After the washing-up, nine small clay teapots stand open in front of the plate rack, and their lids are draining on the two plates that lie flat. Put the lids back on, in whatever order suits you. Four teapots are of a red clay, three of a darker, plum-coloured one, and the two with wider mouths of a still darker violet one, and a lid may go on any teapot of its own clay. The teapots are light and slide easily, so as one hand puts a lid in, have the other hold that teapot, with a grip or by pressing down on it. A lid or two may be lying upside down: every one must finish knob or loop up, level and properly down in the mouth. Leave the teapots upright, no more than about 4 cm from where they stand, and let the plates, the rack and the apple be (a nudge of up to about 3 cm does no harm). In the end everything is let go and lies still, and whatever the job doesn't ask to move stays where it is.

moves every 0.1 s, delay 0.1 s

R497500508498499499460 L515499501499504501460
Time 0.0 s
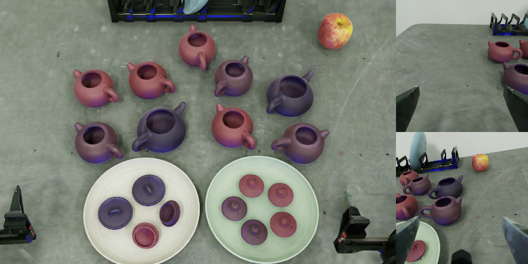C558 R567650316489524597598519506089 L420652318495525597600500506088

R494500515497498498460 L530497502498507501460
R493495520498497498460 L536494503498508501460
R495490515502498498471 L521491503501503500472
R495490515502497498483 L521492503501503500484
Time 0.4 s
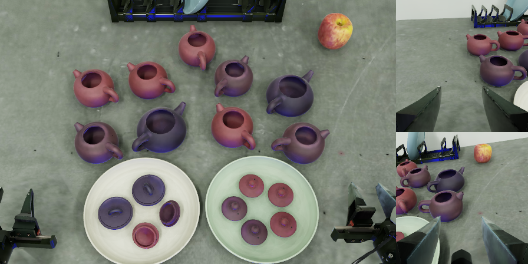C558 R565653321488531594598518507037 L432653318505530595600502494037

R494494517499497497494 L529493504500506500495
R492495521498496497500 L537492504499508500500
R495494515500498498500 L523491503501504499500
R494494514500497498500 L523492504501504499500
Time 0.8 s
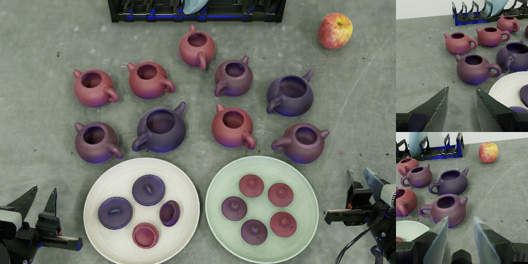C558 R563652327485534593598515510026 L443652319513533594599504485027

R493496517498497497500 L530495504499506500500
R492497520498496497500 L538494504499509500500
R495496514499497498500 L524493504500505499500
R494497514499497498500 L525494504500505499500
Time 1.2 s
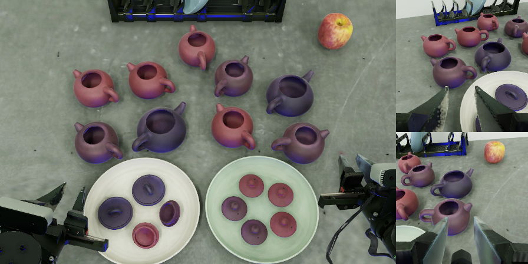C558 R561652332483538591598513513026 L454652319521535591597505476027

R494498518498497497500 L532496503499507500500
R492499520497497497500 L539497503499509499500
R494498514499497498500 L526496503499505499500
R495499513498497498500 L527497503499506499500
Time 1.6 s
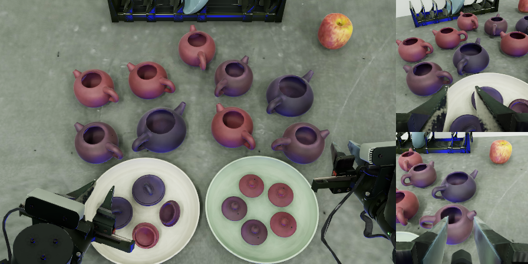C558 R559652338481542589598511516026 L465652320528538588594506467027

R494499517497497497500 L533499503498508500500
R493500520496497497500 L540500503498510500500
R495501512497498498500 L528498502499507499500
R494502512497497498500 L528500502499507500500
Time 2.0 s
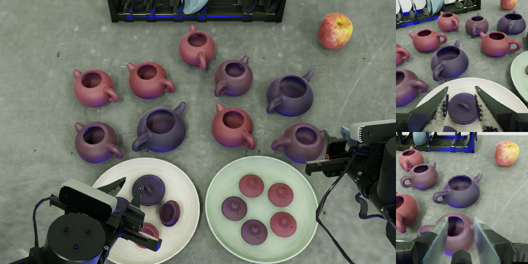C558 R557651344480546586598509518026 L477652321536540584591505459027

R493502516496496497500 L534502503498508501500
R492502519496496497500 L540502502498510501500
R494502512497497498500 L527501501499507500500
R494503512497497498500 L527503501498507501500
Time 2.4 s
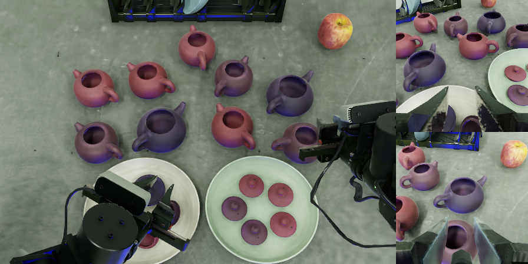C558 R554651350478550584597507521026 L488653322543543579587505450027

R493503516496497497500 L534504502498509501500
R492503519495496496500 L540506501497511502500
R495503512497497497500 L527504500498508501500
R495504511496497498500 L527506500498507501500
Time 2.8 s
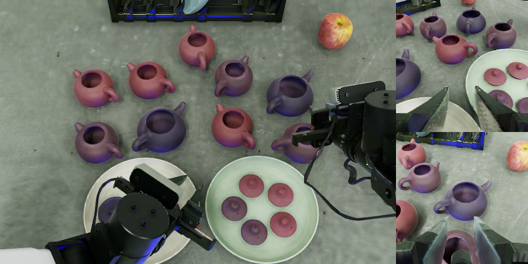C558 R552652356477554581597505524026 L500655323550546573581504442027

R493504515495497498500 L533509501498509502500
R491503519495496497500 L539510501498511502500
R494504512497497498500 L526506500499508501500
R495505511496497498500 L526508500498507501500
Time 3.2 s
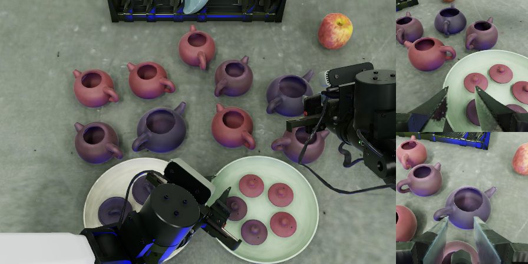C558 R550652362476559578596503527026 L511658323556549567575504434027

R493505516496496497500 L533512501498509501500
R492504518496496497500 L536515500497510502500
R495505511496497498500 L525511499498508502500
R496504509496498498500 L520510499498507501500
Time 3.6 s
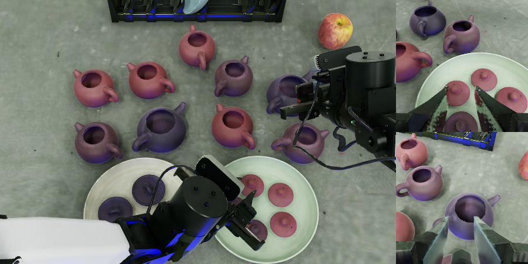C558 R548652368475562574595502530026 L522661324561551560569502428027

R496504509496498498500 L518513499498506502500
R496505509497498498500 L517514499498506502500
R497505507497498498500 L514511499499505501500
R497505506498498499500 L512510499499505501500
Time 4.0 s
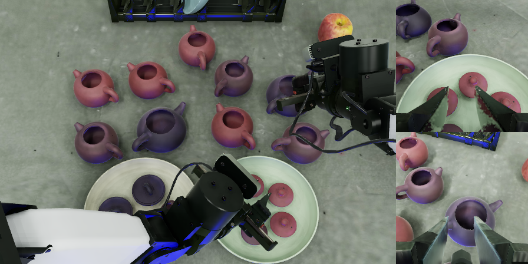C558 R547653371475565572595501532026 L528665324564553555564502423027

R497504505 L510508499500504501500
R497504504498498499500 L509506500500503501500
R497504505 L509507500499503501500
R497504504 L509507499499503501500
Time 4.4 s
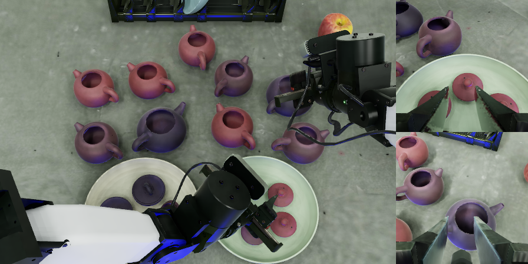C558 R546653373475566571594500533026 L531667324566554553562501421027

R498505504498499499500 L508509498499503501500
R498504503 L505507499
R499504501 L504505498
R499504501 L503503499
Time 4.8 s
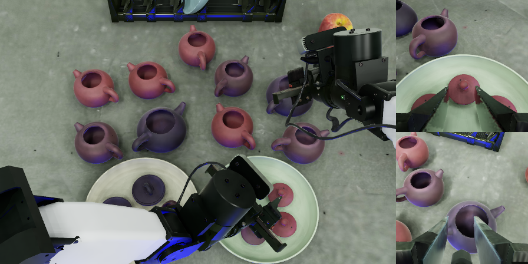C558 R545653374475567570594500534026 L533668324567554551560501420027

R500504501 L502503499
R500503501 L502504498
R500502500 L502504499
L502503499
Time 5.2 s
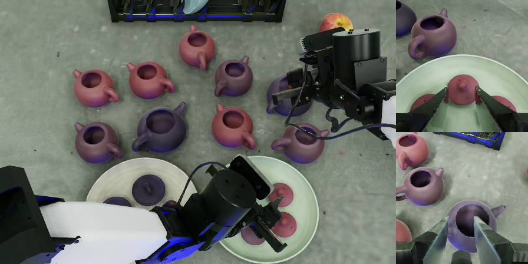C558 R545654374475568569594500534026 L533669324567555551560501420027

hold
hold
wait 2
L504503503501500499500
L507506505501500498500
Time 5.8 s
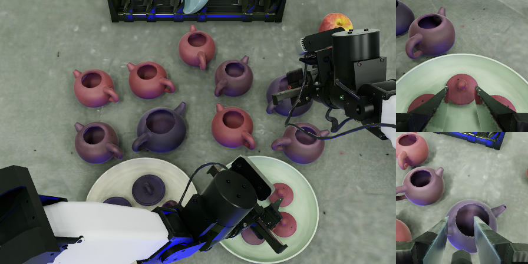C558 R545654374475568569594500534026 L534669324567554550559501420027

L508507506501500497500
L506505506
L505503506501500498500
L503501504
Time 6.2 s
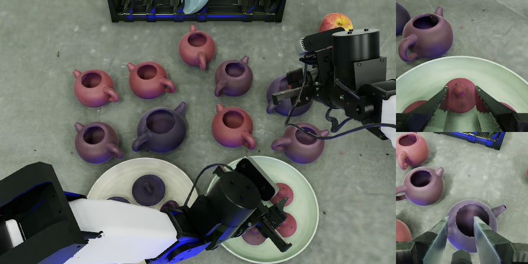C558 R545654374475568569594500534026 L536672326569552551559500419027

L502503503
L502505503
L502507503
L501505503
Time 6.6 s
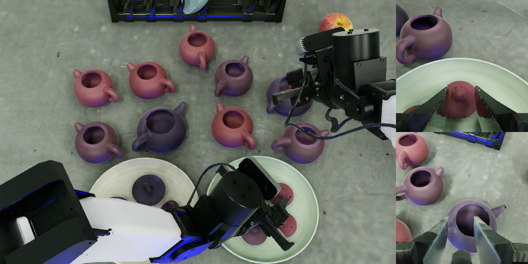C558 R545654374475568569594500534026 L538673327569551551559500419027

L500502502
L499500502
hold
hold
hold
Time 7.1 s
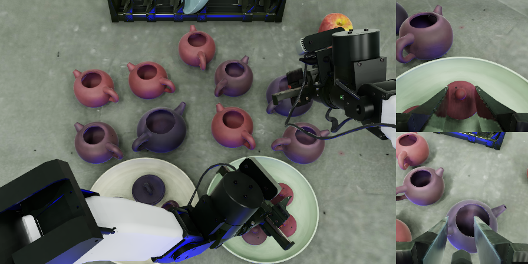C558 R545654374475568569594500534026 L538674327569551551559500419027

hold
hold
L500500500500500500474
L500501500500500500474
L500500500500500500487
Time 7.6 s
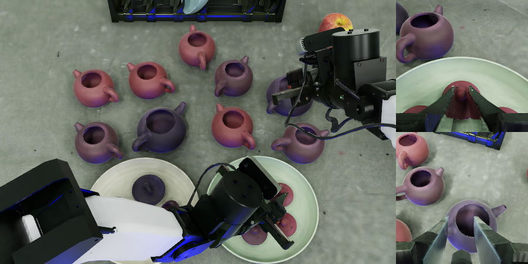C558 R545654374475568569594500534026 L538674327569551551559500419013

L500500500500500500490
L500500500500500500489
L500500500500500500490
L500492500501500498490
L500484500502500497490
L498472502503500495490
L497462504504500493490
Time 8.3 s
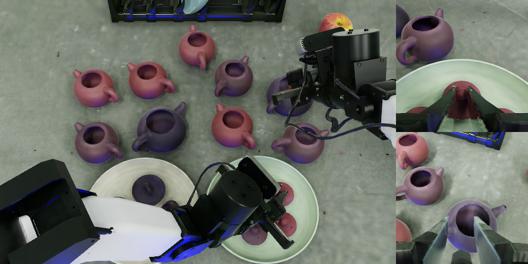C558 R545654374475568569594500534026 L538671327570550551559500419012

L490463511503500495490
L484468517
L480473520
L487484512
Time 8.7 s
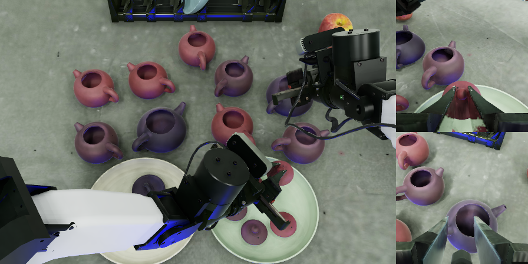C558 R545654374475568569594500534026 L534659333573544553559499419012

L486488513500500501490
L481489518
L475486526499500501490
L482488520
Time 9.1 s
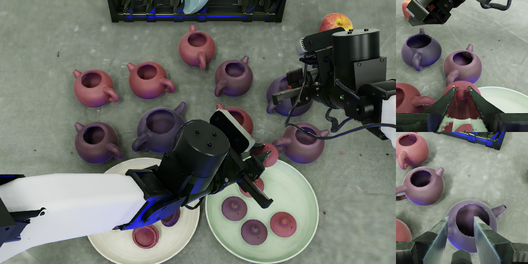C558 R545654374475568569594500534026 L527655340571546553560499420012

L484491517499500501490
L481493519498500502490
L475491526497499503490
L481492519
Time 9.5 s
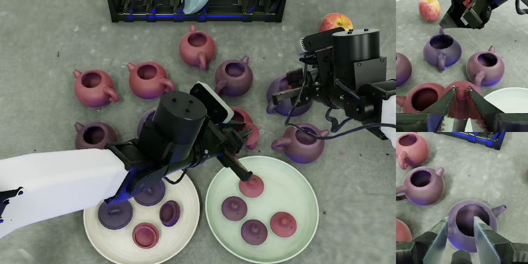C558 R545654374475568569594500534026 L519653349570548553561499421012

R489499506 L482494517498500502490
R478497512499501500500 L481494519498500502490
R472496514498502500500 L475493526498499503490
R482498509498503500500 L481497519498499503490
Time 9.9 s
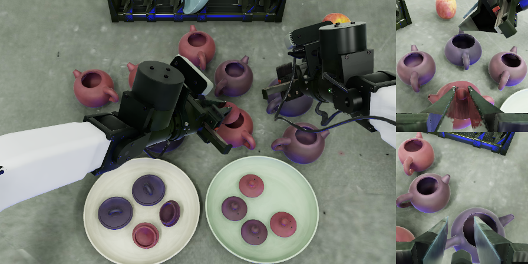C558 R539653377474568569593500535026 L511650358567552553563498422012

R484500509498504499500 L483501517497500503490
R480501512498504499500 L481501519496501503490
R473501514498504499500 L475499525497500503490
R482502510498503500500 L480500518498499502490
